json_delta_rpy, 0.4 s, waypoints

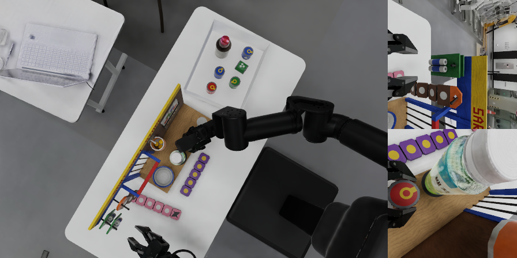R 559 -22 70, 26 42 -87, 85 -53 0, 44. L 563 341 225, 89 -3 -45, -3 -100 1, 40. Camera 523 4 1151, 4 -8 -100, -88 -48 0

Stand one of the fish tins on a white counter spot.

{"right": {"position": {"x": -0.1, "y": 0.9, "z": -5.6}, "rotation": {"roll": 0.2, "pitch": -0.2, "yaw": 0.0}, "grip": 0.22}}
